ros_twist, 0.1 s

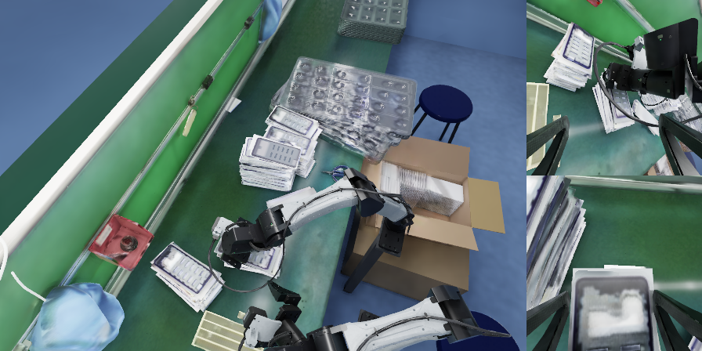R 470 106 114, 61 -4 -79, 3 -100 7, 90. L 302 250 225, 78 -50 -38, -18 -76 62, 97. Camera 221 440 1075, 22 -52 -83, -92 -39 0

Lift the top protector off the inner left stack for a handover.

right_twist: {linear: {x: 0.000, y: 0.000, z: 0.000}, angular: {x: 0.00, y: 0.00, z: 0.00}}
right_gripper: {position: 0.090}
left_twist: {linear: {x: 0.000, y: 0.000, z: 0.000}, angular: {x: 0.00, y: 0.00, z: 0.00}}
left_gripper: {position: 0.098}
